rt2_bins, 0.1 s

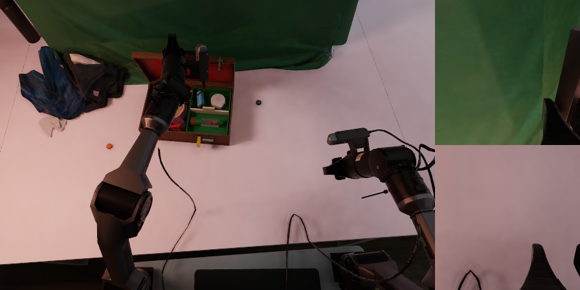R 246 -278 166, 30 2 -95, 9 -100 0, 32. L 573 150 286, 89 5 -45, -45 8 -89, 16. Camera -2 56 903, 42 -1 -91, -7 -100 -2

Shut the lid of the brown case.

0 128 128 128 128 128 128 172 119 129 123 130 134 128 228
